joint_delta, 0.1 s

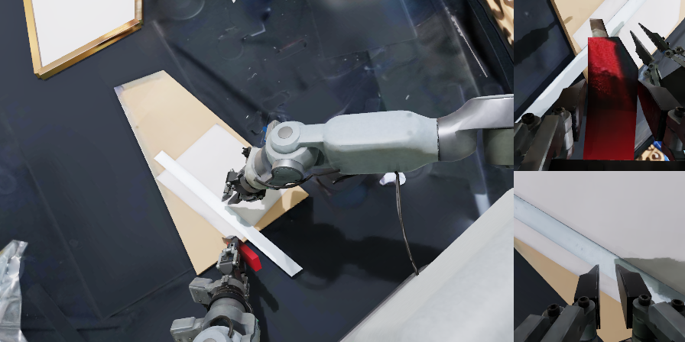R joints -40 73 -29 70 130 3 44, 431 49 44, 23 40 -89, -75 -51 -42, 15. L joints 87 -55 -8 -102 -121 8 -22, 313 107 116, 49 -50 -71, 71 -24 66, 43. Camera 143 200 1126, 26 -22 -94, -64 -77 0

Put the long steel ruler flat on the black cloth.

R531485415555417465555513 L497556524530625538606479
